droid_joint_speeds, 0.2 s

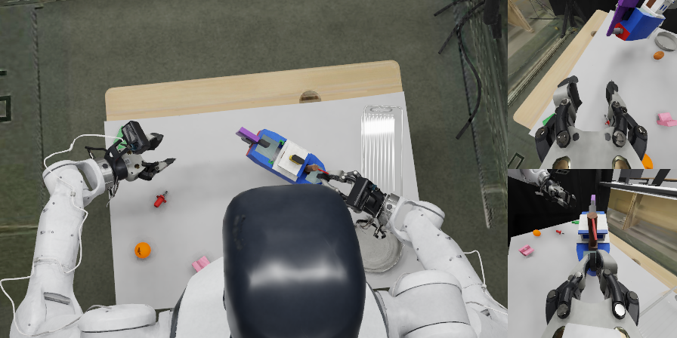R joints -107 -50 75 -91 -86 -33 -35, 297 -155 173, 55 83 -10, 83 -55 2, 11. L joints 78 -52 -71 -75 73 -57 5, 396 212 161, 34 -83 -45, -90 -43 10, 47. Camera 93 29 1625, 16 -1 -99, -9 -100 0

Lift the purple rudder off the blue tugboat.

[0.65, 0.05, -0.36, 0.28, -0.18, -0.56, 0.20, 1.00, -0.44, 0.29, 0.93, 0.56, 1.20, 0.04, 2.01, 0.62]
